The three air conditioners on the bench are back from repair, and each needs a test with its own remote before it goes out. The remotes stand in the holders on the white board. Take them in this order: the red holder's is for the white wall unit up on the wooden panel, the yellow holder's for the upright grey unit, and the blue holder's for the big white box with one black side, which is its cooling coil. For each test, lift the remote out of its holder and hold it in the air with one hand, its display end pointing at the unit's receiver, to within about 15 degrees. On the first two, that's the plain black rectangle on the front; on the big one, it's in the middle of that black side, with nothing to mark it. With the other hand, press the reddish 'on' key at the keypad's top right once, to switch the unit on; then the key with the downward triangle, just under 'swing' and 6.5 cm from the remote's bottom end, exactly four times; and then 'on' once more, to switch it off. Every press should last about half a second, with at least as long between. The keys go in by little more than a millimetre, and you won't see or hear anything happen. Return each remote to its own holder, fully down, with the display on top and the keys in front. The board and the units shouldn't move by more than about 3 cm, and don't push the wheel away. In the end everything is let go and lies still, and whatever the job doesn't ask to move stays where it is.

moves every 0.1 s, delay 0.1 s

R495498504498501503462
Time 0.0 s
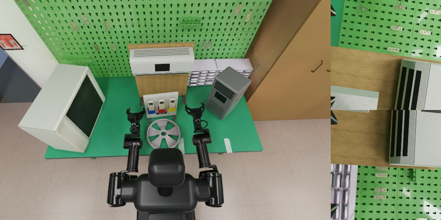C559 R552774443491483598600494508107e565789302 L441785437496489599599487502107e441793295

R491496508497502506462
R480489513495502509471e496495514
R473488516493503512490e496492519
R466483513493501509500
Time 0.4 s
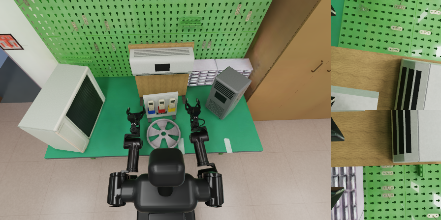C559 R546773447498491600600508503070e562788306 L441785437496489599599487502107e441793295

R463484509493499508500
R466485505495499508500
R466489502494498506500e500493513
R462494499493498504500e505492514
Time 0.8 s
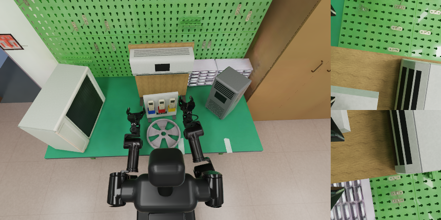C559 R533770449498503600598519502070e557785311 L441785437496489599599487502107e441793295

R466492498494497501500
R465496496492497500500
R463497494490498499500
R463497494491497499500e499489516
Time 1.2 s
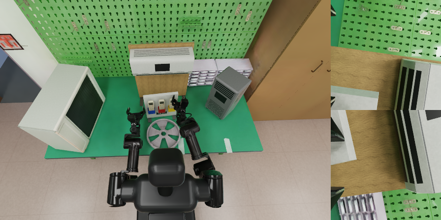C559 R521770447496514599598519502070e557783315 L441785437496489599599487502107e441793295

R465497491492496498500e505489516
R470501489492496493500
R469500488492496494500
R469501486493496495500
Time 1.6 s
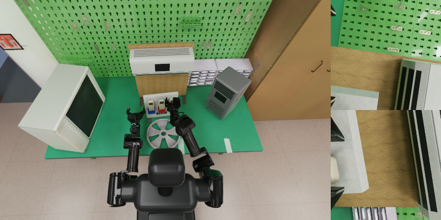C559 R508772443493528596599513504070e555780320 L441785437496489599599487502107e441793295

R472501486495496495500e504490512
R475503486495496495500e510490513
R485501491497497494500
R491499496498498497500
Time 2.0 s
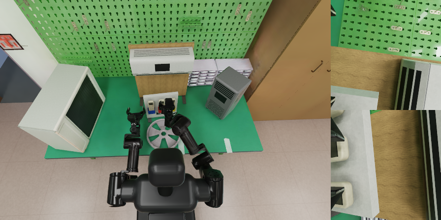C559 R497774436490537592599506508070e555777324 L441785437496489599599487502107e441793295

R491500495499498498500
R491501494499498498500e511492509
R490501493498498498500e514490511
R497499497499499496500
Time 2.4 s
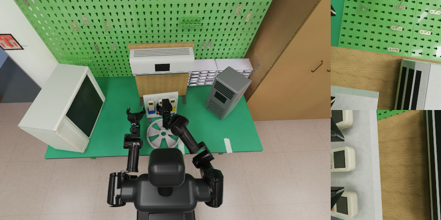C559 R493775433489540591599504511070e556775326 L441785437496489599599487502107e441793295

R496499497499499497500
R494501496
R493500495499498498500e510491508
R493500495e513488510
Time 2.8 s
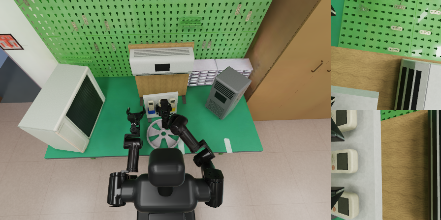C559 R491775432488542590599502512070e557773328 L441785437496489599599487502107e441793295

R501498501
R502499502
hold
hold
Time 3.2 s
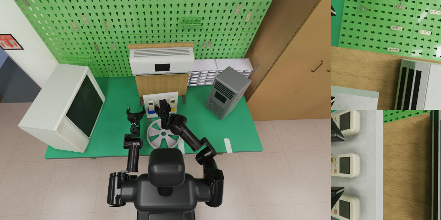C559 R491775431488542590599500513070e560770330 L441785437496489599599487502107e441793295

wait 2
R500505507
R500509513499500499500
R501507510
R499502509500500499494e504489509
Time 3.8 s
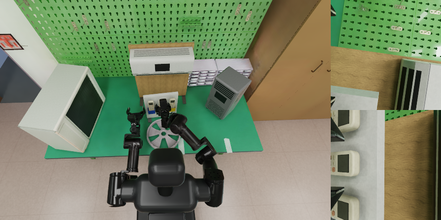C559 R491778434489543590599499513070e560769331 L441785437496489599599487502107e441793295

R498503510500500499494e505487510
R502503511501501498495
R500502509
R499502505
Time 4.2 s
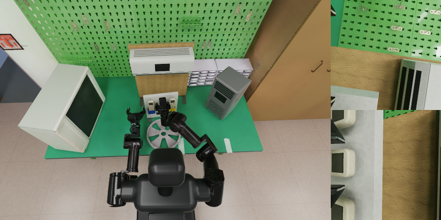C559 R491779438490543590599498512064e561765334 L441785437496489599599487502107e441793295

R498501504e504492506
R498502505e505490507
R502501508
R501500505
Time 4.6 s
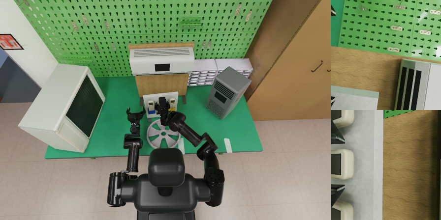C559 R490780440489543590599498513064e561764336 L441785437496489599599487502107e441793295

R499500502500500500492
R498500501500499500492
R498500501500499500460e503494503
R499500501500500500460e503495503
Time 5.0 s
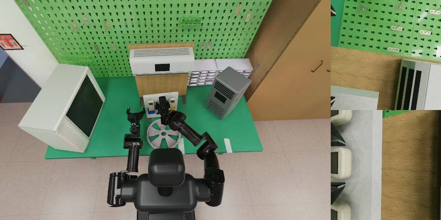C559 R490781441488543589599499513046e561762336 L441785437496489599599487502107e441793295

R502499501501501500460
R502499501500501500460
R502499501500500500460
hold
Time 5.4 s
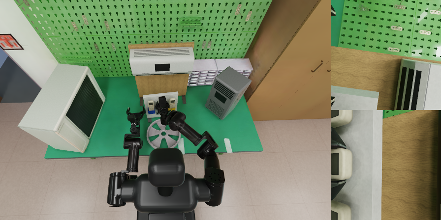C559 R490781441489543590599499513046e561762337 L441785437496489599599487502107e441793295

hold
hold
hold
R500489500 L500500500500500500460
R500479500 L500500500500500500460
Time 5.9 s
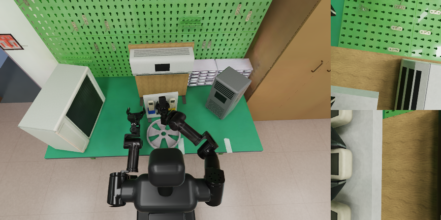C559 R490780441489544589599499513046e562761338 L441785437496489599599487502099e440793295

R499467501 L500500500500500500460e483499501
R499462502 L500500500500500500460e478499502
R498473502e503484509 L501500501500501502460
R498476494e507486507 L501500500500500500460
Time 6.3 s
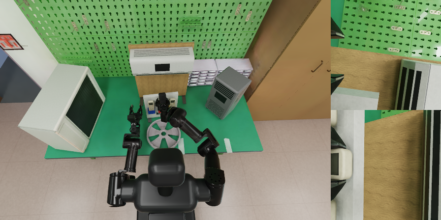C559 R490769441489543589599499513046e562757340 L441785437496489599599487502047e437793295

R499474486 L500500500500500499461
R499477476 L500500500500500499474e474496503
R499486468 L500500499500499500490e470495504
R491507472493500505490 L513498490497497501500
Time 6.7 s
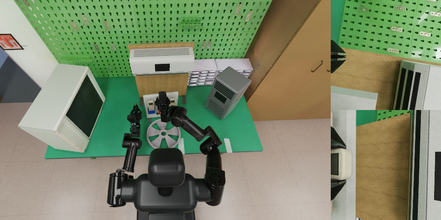C559 R491759433490542590599498512046e565755341 L440784437495489599599486503000e434793295

R484520480487501509490 L525495482495494498500
R485516489491500507490e494502500 L522496485497496498500
R481518490490500506490e493499502 L519499482497497499500e487500494
R479525490487500506490 L518500476496495499500e481499493
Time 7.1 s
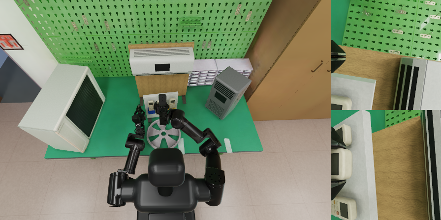C559 R488765427487553584599509510046e564757339 L447782432488493599598484511000e433793293

R480519492491499505490 L520499481497498500500
R481518493489498505490 L518501478498499500500
R480522493485498506490e490490507 L515501470498497501500e488501486
R484514496490498504490e496487507 L513504477e484499493
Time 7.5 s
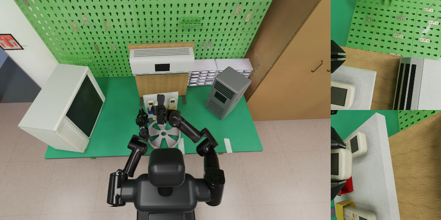C559 R480776424481568570598519507046e559756340 L453780421481496598597484519000e429794289

R489508498491497502490 L514503477499500502500
R489511497487496504490 L514501470500498503500
R490508498490497503490 L514504475
R491505496490498503490e497483508 L516504477498499503500e489498495
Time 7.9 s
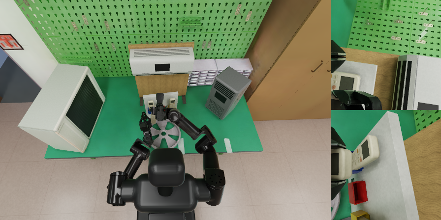C559 R477780423477577559597523508046e557751343 L459779412479495598597487520000e427794285

R490505493488497504490e497479509 L519501473499497505500e490498497
R496502498491498502490 L522499476499499505500
R497500493491498502490 L524501478498498504500
R493499486490497503490 L525502480498497505500
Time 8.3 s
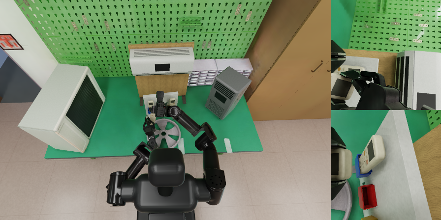C559 R476782421473585546596528506046e556746345 L465778404474494596597494526000e426794284

R493498487491498503490e501487504 L526503482498498504500e505500506
R495498489493499502490e504486505 L521502485499498503500e501499509
R500498496 L513501492
R500498495497499500490 L511504494498499502500
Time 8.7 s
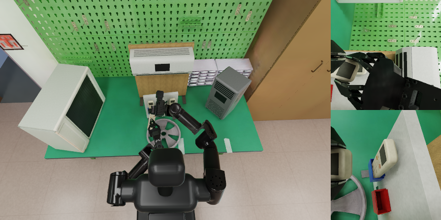C559 R474781417470588537595531505046e557742347 L473777399472493596596498528000e429794285

R498498490496499501490 L510506493498498503500
R497496490497499501490e507491502 L512505493499499502500e499498510
R497497491497499502490e508488503 L509506494498499502500e496497511
R501497495498499500490 L508504496499499502500
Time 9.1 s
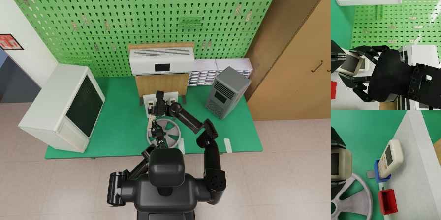C559 R474781413469589532595532503046e558741347 L476778397469494595595501531000e431794286

R500497495498499500490 L507505495
R498498493498499501490 L507505495499499501500
R497498492497499501490 L507505495499499502500
R497499495e504491502 L505505496
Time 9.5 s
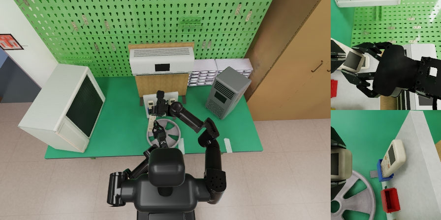C559 R475779411469590529595532503046e560738348 L479778396467493594594503533000e432794288

R497500498e504491502 L502505498
L500504498
R498500498 L500504498
R497501497 L500504498
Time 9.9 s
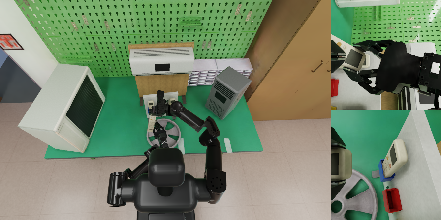C559 R475779411468590528595532503046e560736348 L480779395467494594594504533000e433794288

R498501498 L500504498
L500503499
hold
hold
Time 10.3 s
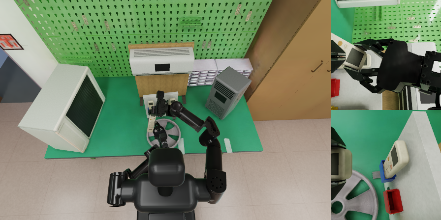C559 R474779411468590528595533503046e560737348 L480779395467494594594504533000e432794288

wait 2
L499499503
L498498505499500501500
L498498507
L498497507
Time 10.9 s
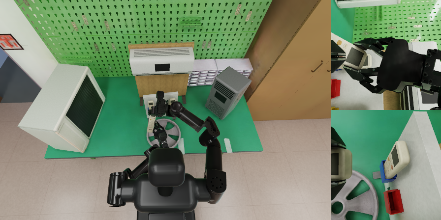C559 R474779410468590528594533503046e560737348 L479779396467495594594505533000e432794289

L498497507e495497509
L498498507e494497509
L498497507
L499498507501501500500
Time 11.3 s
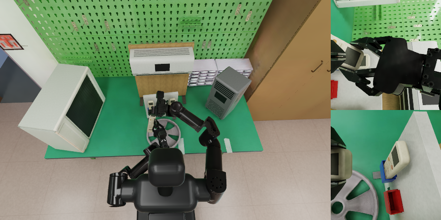C559 R474779410468590528594533503046e560737348 L479778399467495594594505533000e431793292

L498498506
L497499507
L498499507
L499499505
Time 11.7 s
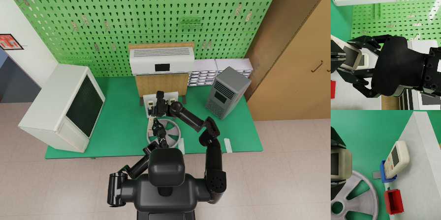C559 R474779410468590528594533503046e560737348 L478778401468494595594506532000e430793294

L500500503e496498506
L500501502e495498506
L499500502
hold
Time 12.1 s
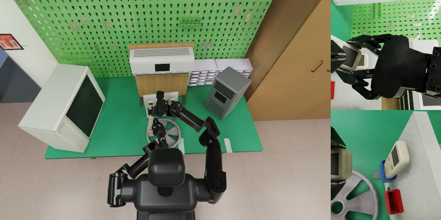C559 R474779410468590528594533503046e560737348 L477779402468494595595505532000e429792295

L500501501
L500501501
L500501502
L500501502
